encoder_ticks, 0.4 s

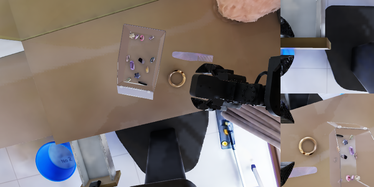R joints -62 -80 97 -148 -62 51 -5, 189 -157 140, 6 40 -92, 93 -35 -9, 71. L joints 64 53 -43 -122 -40 51 -3, -160 270 -32, 5 1 -100, -100 -5 -5, 31. Camera 294 -64 855, -13 10 -99, -21 -98 -8
1344,1142,3154,367,1342,2626,1995,71,2779,2646,1564,661,1587,2633,2019,31

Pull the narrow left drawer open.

1344,1142,3154,367,1342,2626,1995,72,2797,2632,1552,692,1598,2614,2041,28
